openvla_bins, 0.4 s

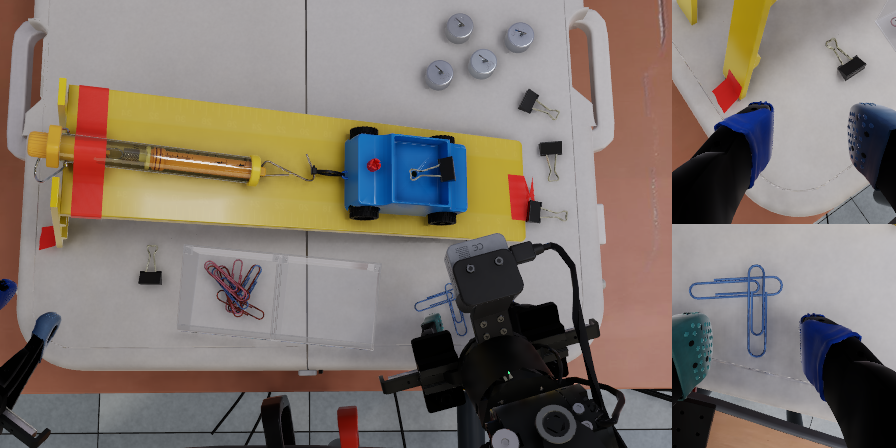R 109 81 601, -9 -26 96, 97 -26 2, 38. L -239 66 547, 43 -49 76, 82 56 -11, 37. Camera 638, -2 -16 -99

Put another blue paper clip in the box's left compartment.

127 127 128 128 128 128 98 128 128 128 128 128 128 94
